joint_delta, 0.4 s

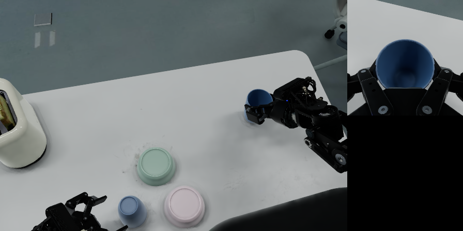R joints 36 -36 40 69 -115 24 1, 513 -290 91, 71 23 -67, 31 -95 0, 76. L joints -14 64 -34 -112 132 -5 -19, 268 164 125, 34 -68 -65, -90 -44 0, 87. Camera 87 60 914, 46 -10 -88, -21 -98 0

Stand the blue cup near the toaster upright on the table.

R500501499498499499501511 L496489504506506497500499
